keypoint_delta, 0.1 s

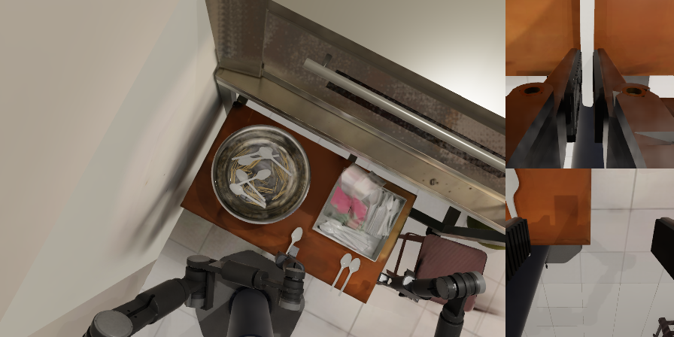R 455 1389 -271, -10 98 -19, 88 0 -47, 72. L 125 1485 -188, 1 100 0, 88 -1 -47, 7. Camera 1517, 1 100 8, 100 -1 0

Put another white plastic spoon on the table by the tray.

R500500500496500502504500498 L501509501493501503501501498
